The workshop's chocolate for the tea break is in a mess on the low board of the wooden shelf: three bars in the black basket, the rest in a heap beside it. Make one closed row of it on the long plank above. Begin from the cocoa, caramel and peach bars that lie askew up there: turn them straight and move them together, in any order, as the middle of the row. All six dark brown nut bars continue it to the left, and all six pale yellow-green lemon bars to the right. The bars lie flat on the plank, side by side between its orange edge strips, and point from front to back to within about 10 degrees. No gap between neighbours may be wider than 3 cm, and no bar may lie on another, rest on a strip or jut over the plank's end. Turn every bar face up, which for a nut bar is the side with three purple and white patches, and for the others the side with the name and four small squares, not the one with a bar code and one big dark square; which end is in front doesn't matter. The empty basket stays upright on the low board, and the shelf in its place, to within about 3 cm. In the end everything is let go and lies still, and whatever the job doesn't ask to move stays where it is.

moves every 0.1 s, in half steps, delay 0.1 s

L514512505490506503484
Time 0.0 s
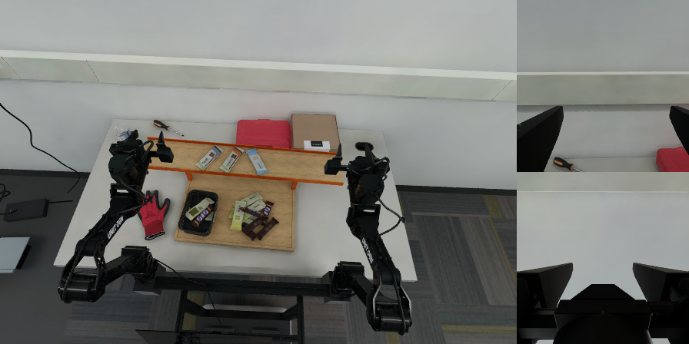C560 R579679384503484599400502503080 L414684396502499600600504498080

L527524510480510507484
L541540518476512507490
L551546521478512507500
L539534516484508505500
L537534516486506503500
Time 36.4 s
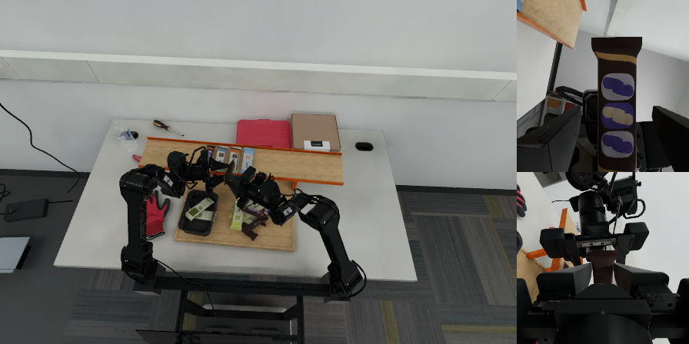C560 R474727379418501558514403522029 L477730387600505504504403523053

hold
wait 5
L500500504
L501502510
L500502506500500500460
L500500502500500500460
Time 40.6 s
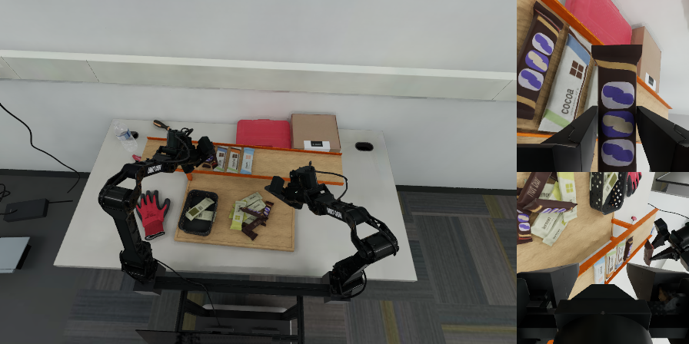C560 R517738370431558545436423501063 L458737413560565548569428512028

R568510490508490461500 L470516536500504540490
R568508490508490461500 L466518534498506540490
R570508490506492462500 L466520532498508540490
R570508490508490461500 L466522528496508540490
R570506492508490461500 L462522526494510540490
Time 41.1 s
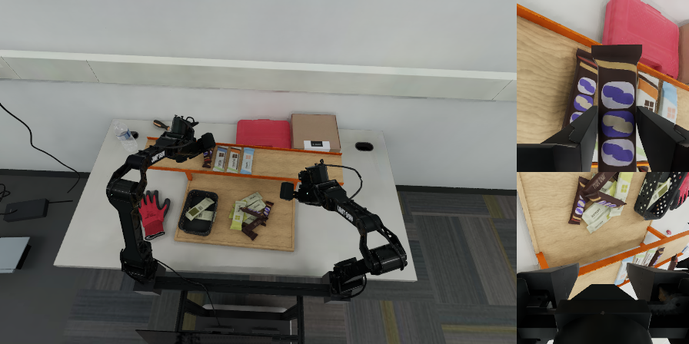C560 R534740367450575543415448490063 L450742421537582544590456507028

R568504492508490461500 L463526522492512539490
R562502492506492466500 L465526516492512535490
R542502495505494476500 L477520509495508524490
R534502496503496480500 L482516507495508520490
R532502494503496482500 L486516505495510518490
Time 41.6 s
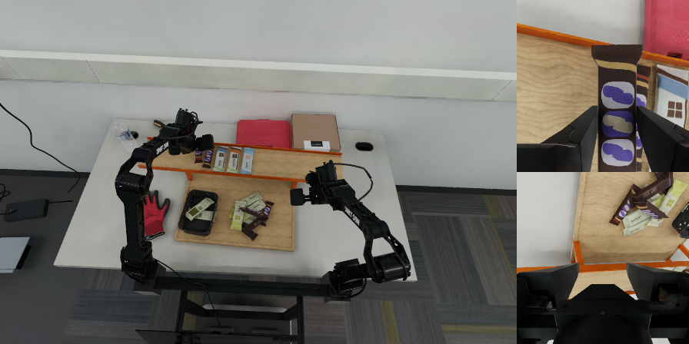C560 R547741365467584544406473481063 L442747425516591538598482501028

R530502494503496482500 L490518503495510516490
R524504497503496484500 L490514503497506514490
R518504497501496488500 L494510502497504510490
R514506497501496488500 L494508500497504510490
R512508497503498488500 L498510500497508512490
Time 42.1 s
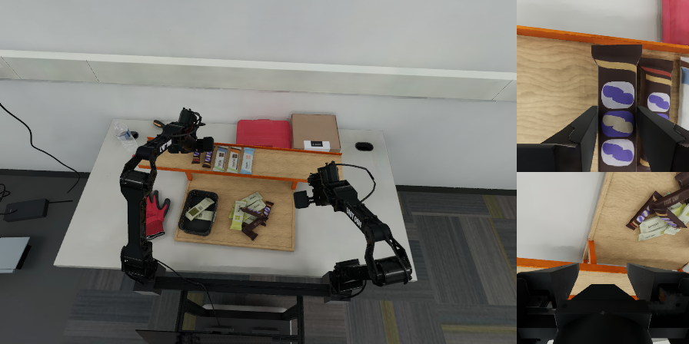C560 R554742364478586545403487477063 L440751426507594533600495495028

R510508497503496488500 L498510502497508512490
R510508497501496488500 L500508502497506512490
R510508497501496486500 L498510500495506512490
R510508497501498488500 L498508500495506510490
R506506500502498494500 L500502500498504506490
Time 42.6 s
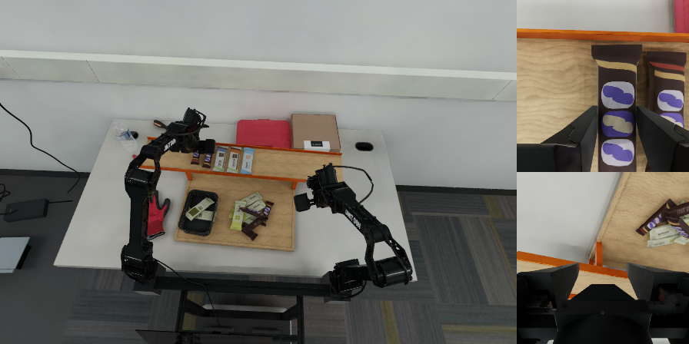C560 R557743364486587547403498474063 L439753426499596529599504489028

R502504500
hold
hold
hold
hold
R490506499504490496473 L500510502498500498490
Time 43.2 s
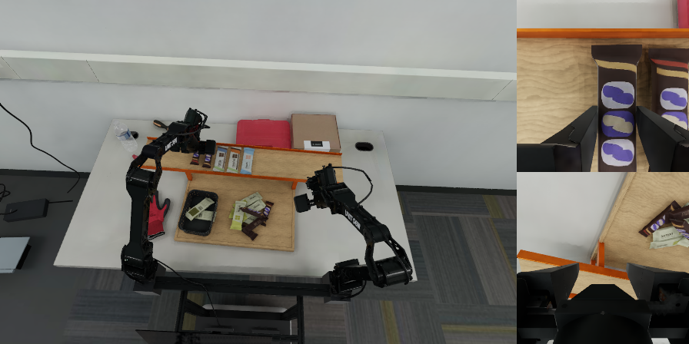C560 R557744364487587547404500473063 L439754426497596529599506488028

R478510497512480493473 L498518502494502496490
R466516498515474491483 L502520502
R460518498515472491500 L500522500
R450520499516472493500 L502516500
R444526497514474493500 L500512500
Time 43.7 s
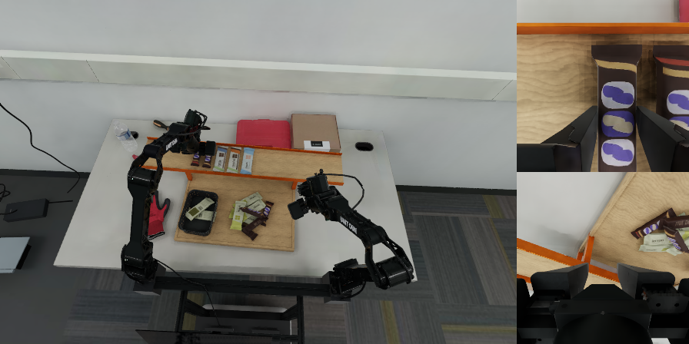C560 R550747363482583553411509456038 L439757426499596526599504487028

R440530496514474493500 L498506500
R438530498513474491500
R434532498513474491500 L500502500500498500514
R434532496515474491500 L500504500500498502510
R436532496516474493500 L500502500500500500507
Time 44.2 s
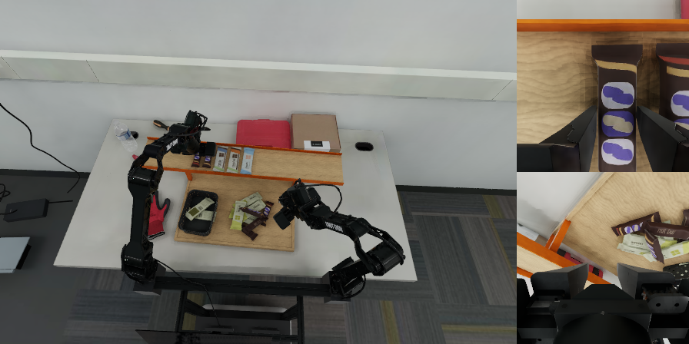C560 R534755363474578557424520438038 L439759426499596527599504487033

R436532496516474493500
R436530498516474493500
R436532498514474493500
R436532500514474493500 L500484498
R442530500514476493500 L500468500
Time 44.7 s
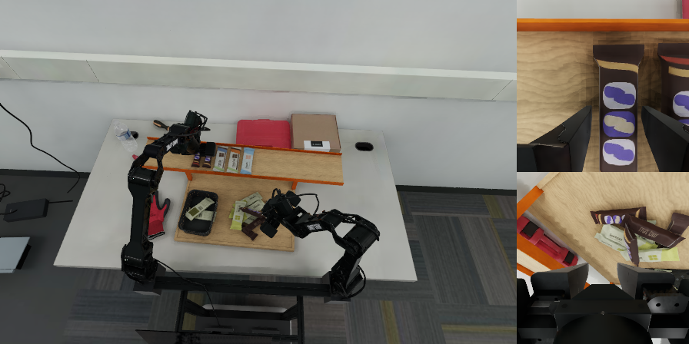C560 R518763362465572560442533426038 L439759426499596526599504487037

R464518500510484495500 L502470502
R472516500508486496500 L499472488
R474516502510486495500 L499474478
R472516500510486495500 L497474476
R480512501506490498500 L497480482
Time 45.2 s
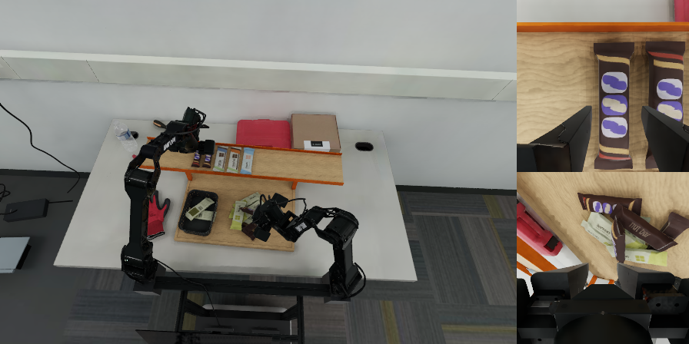C560 R509768361459568560455542421038 L439751423499596526599504487037

R484510501506490498500 L497482488500500500527
R488508501506492498500 L500484492500500500527
R490508501506492498500 L502486494500500500517
R492508500504492498500 L500486494
R492508500504492498500 L500488494
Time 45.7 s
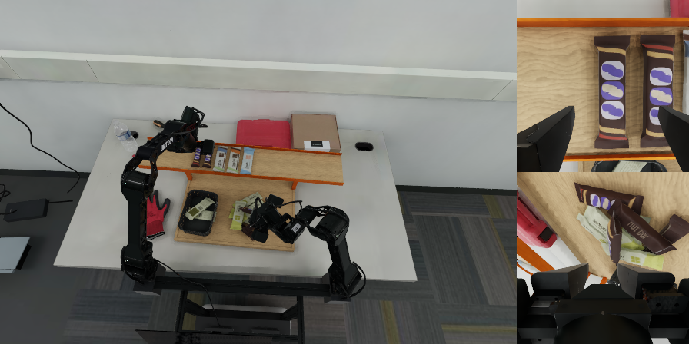C560 R506771362456567560462547420038 L439747421499596526599504487063

R494508500504494498500 L498488496
R494508500504494498500 L500488496
R494504500 L498492496
L502494498
hold
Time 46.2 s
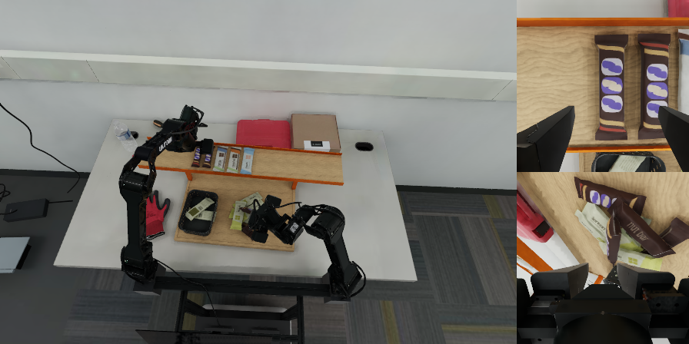C560 R505772362454566560467550420038 L439745420499596526599504487063

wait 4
R504524504504498498500 L504500494498494502491
R507546510510498495500 L505500488494488504491
R507550510508498498500 L505500488492484504494
R507542510 L507500488492484504500
R504530508 L511502481494484504500
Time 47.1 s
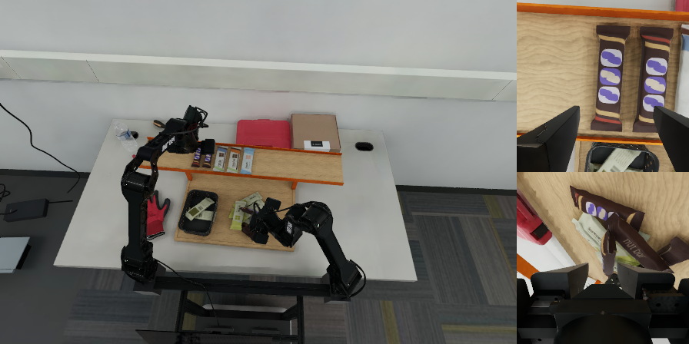C560 R505779363454564562469554422038 L440745418495597523600506493055

R504524506 L515500477494484504500
R502516506 L515502475494484504500
R502512504 L512500473492484504500
R500504502 L514502471492484504500
R500504500 L518500469494484504500
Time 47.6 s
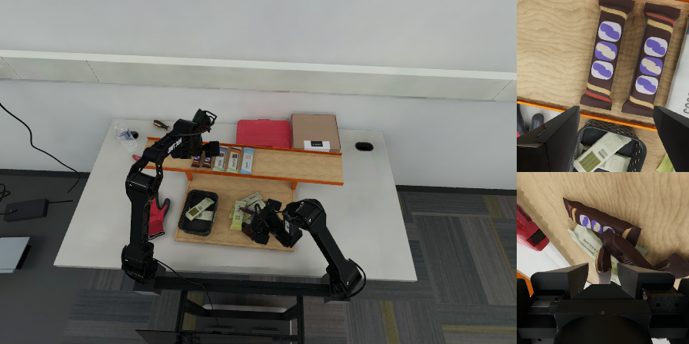C560 R507785364454564562468553421038 L443745412488598516599511508055

R500502500500500500471 L520500467494484504500
R500500500500500500471 L520500465492484504500
R500500500502500500482 L520502465492484504500
R500500500500500498490 L520502465492484506500
R500500500500500500490 L522502465494484506500
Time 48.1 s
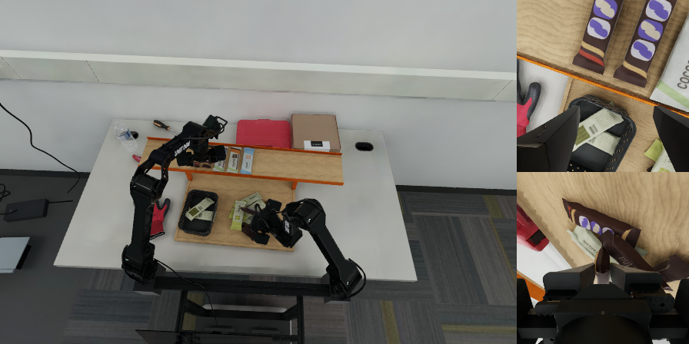C560 R507785364454564562468553421019 L448745403481598508596517521055

R500500500500500500490 L520502465494484504500
R498484496 L518502465492484504500
R496470492 L520502465492484504500
R478458493509506489490 L520502465492484504500
R460452496519512479490 L520504465494484504500
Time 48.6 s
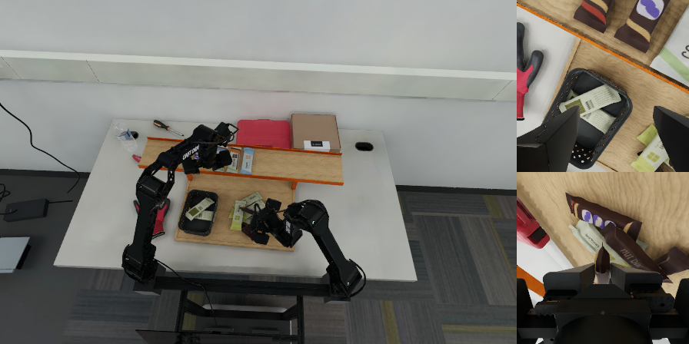C560 R505782363455564562469554422019 L453745394476597500592523533055

R442456506521514479490 L516504471494486504500
R437468512517512481490 L514506473494488502500
R439476514513510485490 L513506477494490502500
R441476514513510485490 L509506481496488502500
R437470514515510483490 L507508482496488504500
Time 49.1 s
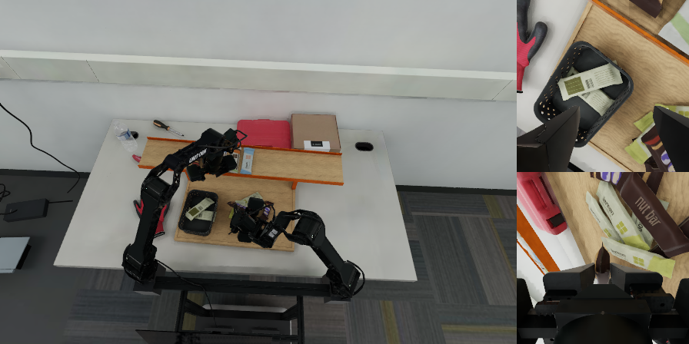C560 R492774365472560575474570434019 L457746388473596493587527541055

R443470514515510485490 L505510484494490504500
R445468511515510483490 L507510486494492502500
R443462516515512483490 L507510486496490502500
R447462515515510483490 L505512486496492502500
R451462513515510483490 L502514492498494502500
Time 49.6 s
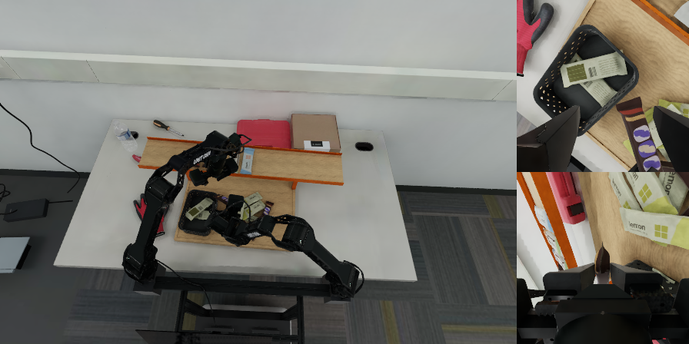C560 R479767369486554583480581445019 L459748384472595488583531547055

R457462515513510485490 L498516496
R461464510511508487490 L498516498498498500500
R474476508507506492490 L498510498
R482482507509506489490 L500510500
R485480509511508489490 L498510496500498500500
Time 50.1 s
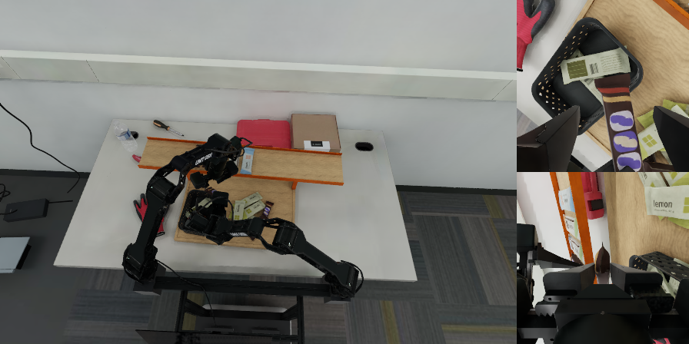C560 R468759372498545589487589455019 L459751383471594486581533549055

R487480509511508487490 L498512498
R486482507507506490490 L500510498
R488488505506504494490 L500506498
R494492502 L500508498
L498510498
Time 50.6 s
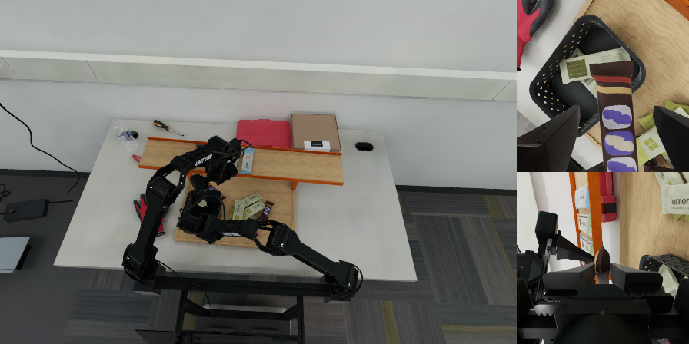C560 R466755374506539592493592462019 L458753382471594485580533550055

L498508500
L498510500
L500510500
L498508498
L498504500
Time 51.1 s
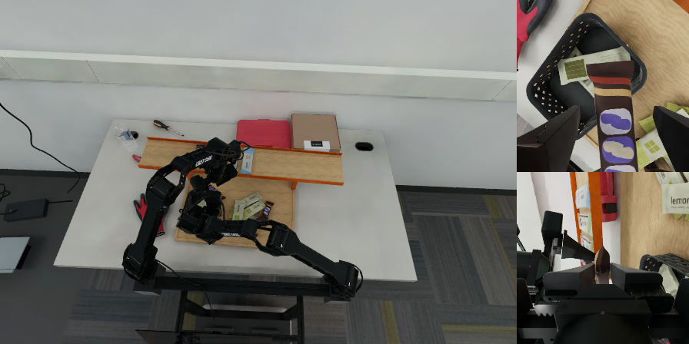C560 R465755374506538592493592462019 L458755382471595486581532550055

hold
hold
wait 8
L500500500500498500460
L500500498500498500460
L502500500500500500471
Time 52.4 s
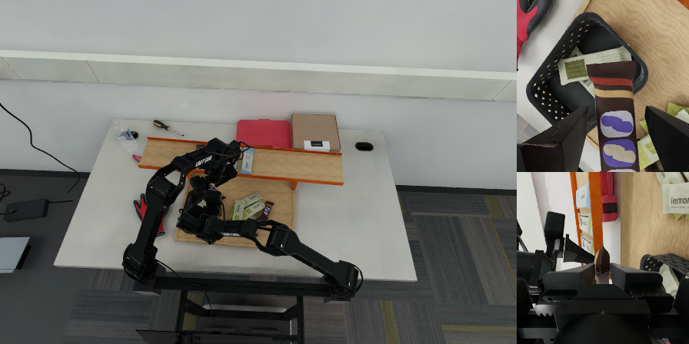C560 R465755374506538592493592463019 L458756382471595485580533550036

L500500500500500500485
L500500500500500500485
L500500500500500500485
R500500500500500500520
R500498500500500500520
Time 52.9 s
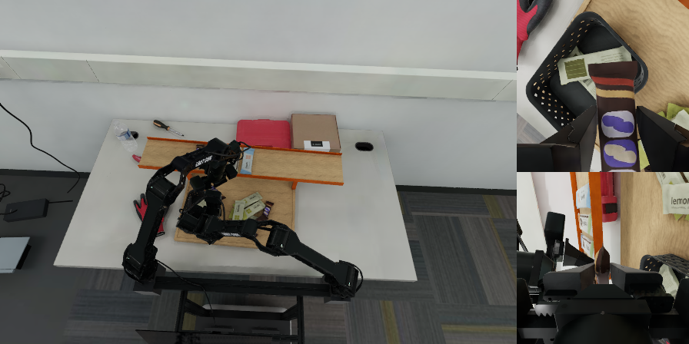C560 R465755374506538592493592463020 L458756382471595485580532550029

R500500500500500500515
hold
hold
hold
R498498494
R495496488
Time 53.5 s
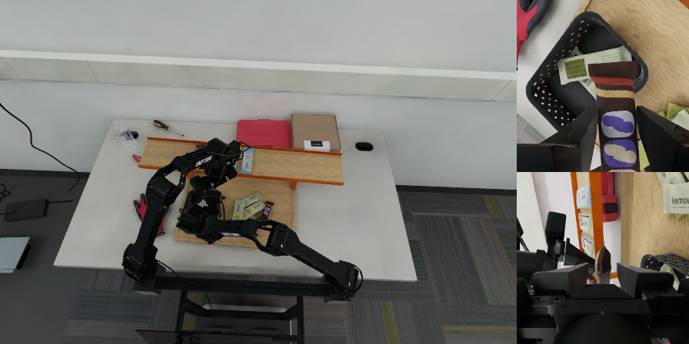C560 R465755374506538592493592463037 L458756381471595485580533550029

R489490481
R485488477500502504500
R495492480497512516500
R509498487494522526500
R524506499492524531527
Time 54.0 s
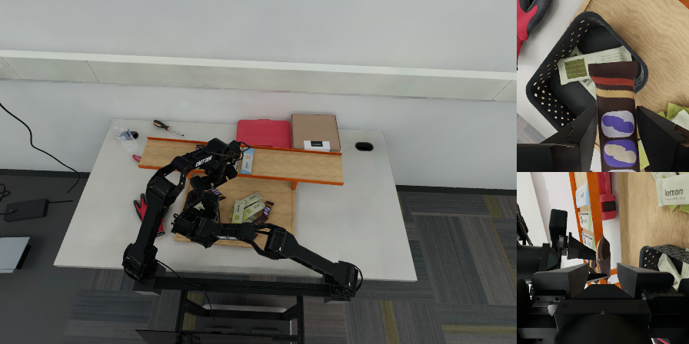C560 R463753369508539592485591462037 L458756381471595485580533550029

R535512510492524529527
R537516518494524530517 L499484510504510498490
R537514518494526530500 L497468520510520495490
R535518514494524528500 L484464537512526493490
R531518512494522526500 L469470552514528493490
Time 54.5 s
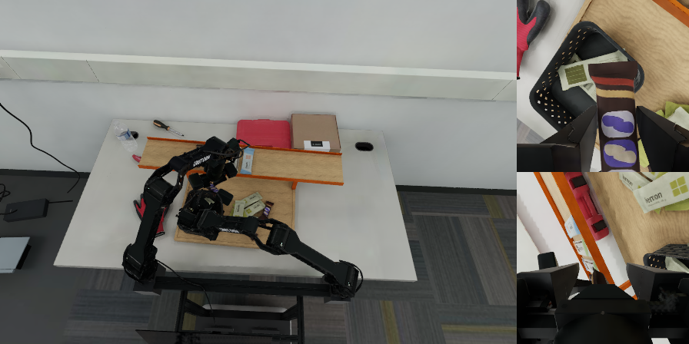C560 R472756372517547586454581464063 L457752384472595490585530544029

R523512509495516520500 L473478544510522493490
R518510507495512516500 L473480544510520495490
R520512507495514516500 L467482552510520495490
R523516509495516520500 L458480559510522495490
R514510505497510514500 L473486542506514496490
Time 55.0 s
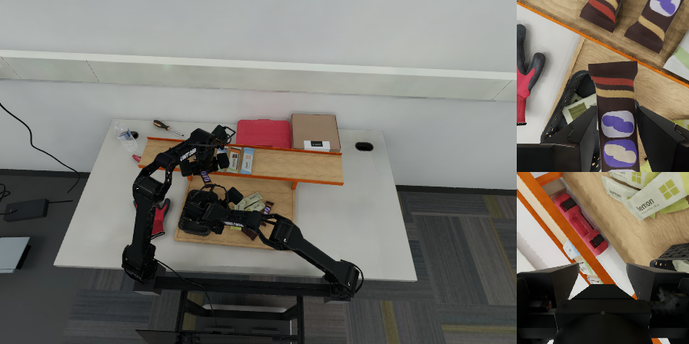C560 R478759374520554582436570469063 L449747396477597503593522529029

R512510503497510514500 L476486542506514496490
R516514503497512516500 L471488552510518495490
R520518505495516520500 L458488563512522495490
R514512503497510512500 L472492540508516498490
R510514499497510512500 L476496540506516496490
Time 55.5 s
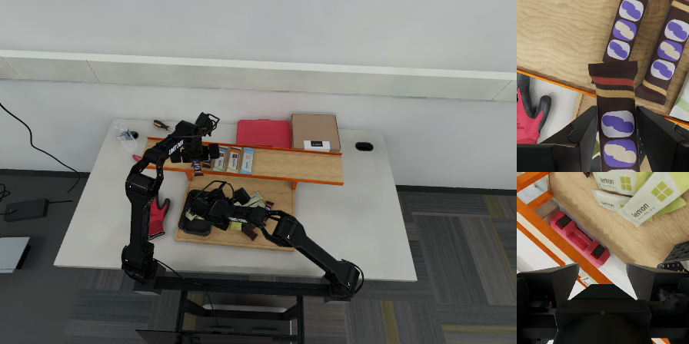C560 R482762376521559578424560475063 L441744408482597513597516515029

R512520497497514516500 L471498552508518496490
R516524497495516520500 L460498567510522493490
R510514499497510514500 L475498542508514496490
R504518494497510514500 L478510539508516496490
R501524488495514518500 L475518552510522495490
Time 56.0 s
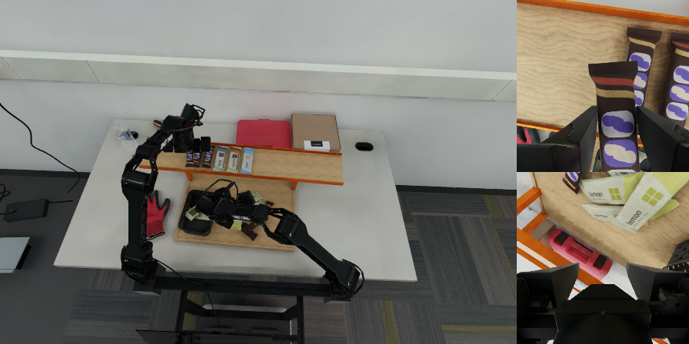C560 R485766375521564574415549482063 L434745419489597521599511502029

R503526486495516520500 L466518558510524495490
R497526484495518520500 L478526541510524495490
R495524482495518520500 L490532527510524493490
R493520484495516520500 L495534516510522493490
R497514490497508510500 L496520508506512498490
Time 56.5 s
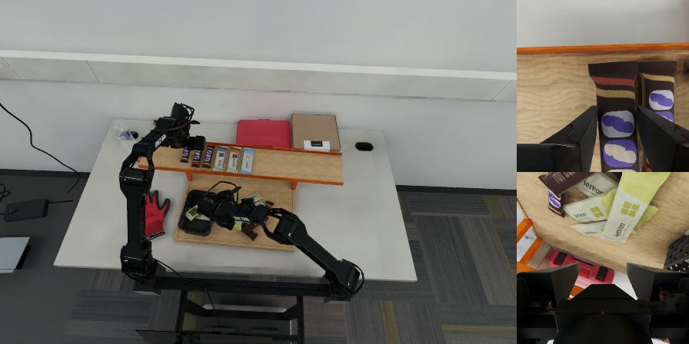C560 R485772372520570568406533494063 L428751429499595530598506483029

R493512490497508512500 L498506504
R491514489497510514500
R491516487497512514500
R493514488497510512500
R496508492496506508500
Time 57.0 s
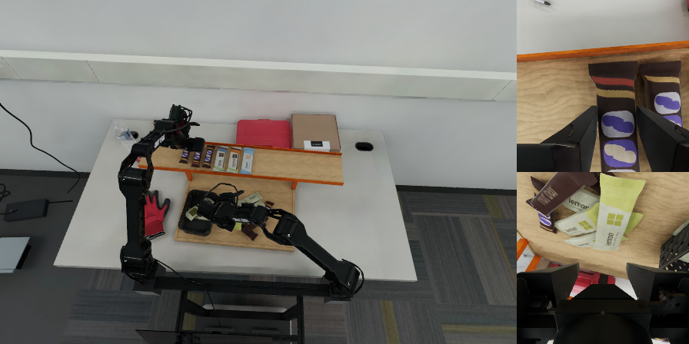C560 R483775369518574565403523502063 L428753430501595532598506480029

R496506496497508510500
R496510496497512514500
R498512494497514516500
R496512494497512516500
R498506496498506508500
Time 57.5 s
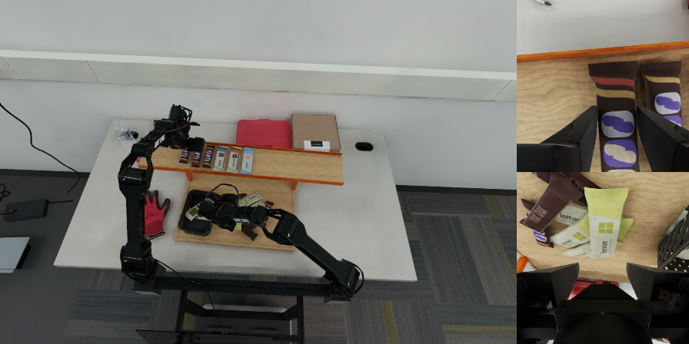C560 R482778368516577562401512510063 L428753430501595532598506480028

hold
hold
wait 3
R502524500 L498512500496498498490
R504550502498500502500 L496524500494496498490
R506556502 L498526500
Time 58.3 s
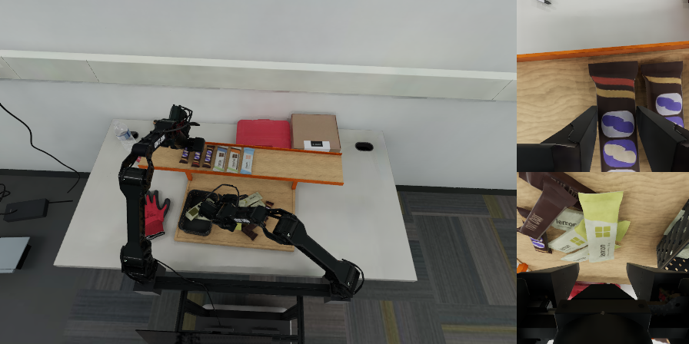C560 R482781368515578561401509512063 L428754430501595530598505481028

R506546502 L500522502
R504532500 L500516502
R504528500 L502512500
R502520498 L500506500
R500514500
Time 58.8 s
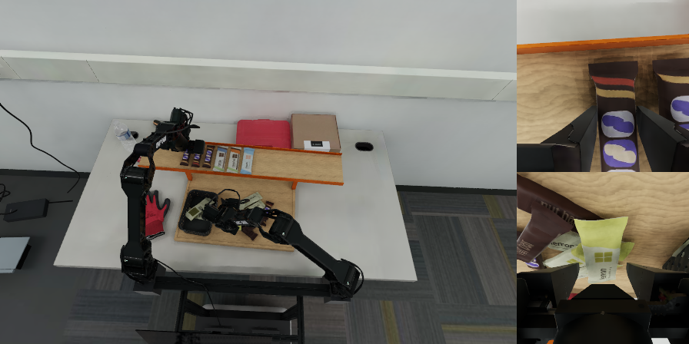C560 R483790368514578561401509512063 L427758430501596529598505482028

R500506500 L500500498500500500514
R502504500 L500502500500500500509
R500502500500500500466 L500500500500500500507
R500502500500500500466
R498502500500500500477
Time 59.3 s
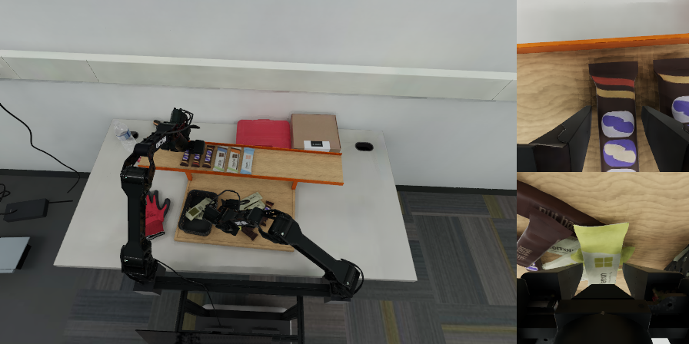C560 R483791368514578561401509512053 L427759430501596529598505482037

R500502500500500500486
R500502500500500500486 L499494490
R500502498500500500486 L499486480
R498484500 L498476470498504500500
R500468500 L496474464496506500500
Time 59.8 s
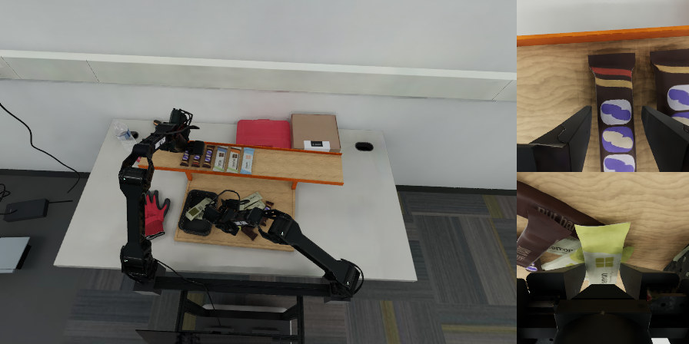C560 R483791368514578561401509512044 L427757428501596529598505482037

R494444498 L497474456494510500527
R492430498 L501476450494512500527
R494450500 L502486468496510500517
R498452502 L506496468496510502500
R504440500500498504490 L511500455494512502500
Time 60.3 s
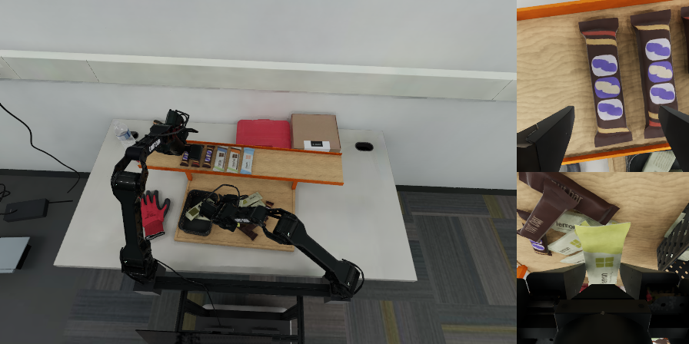C560 R482779368514578561401509512044 L427751419502597525596504474063

R502430502 L511500451494512500500
R519440515498498506490 L513508453492512500500
R536448526 L517516453492514500500
R542456529500500504490 L517518457494514502500
R540460534500500506490 L517518457494512502500
